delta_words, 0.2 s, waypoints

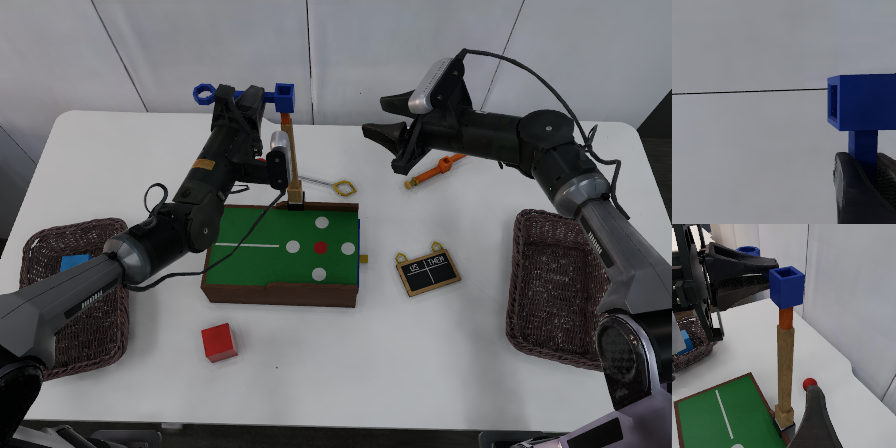R 66 516 455, -81 34 47, 50 0 87, 49. L -111 510 482, 31 2 95, -1 100 -1, 12. Camera 884, 1 88 48, 100 -1 0

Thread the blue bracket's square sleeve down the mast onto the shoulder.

R right 0 open 1 L left 3 down 8 away 2 tipaway 0 close 12
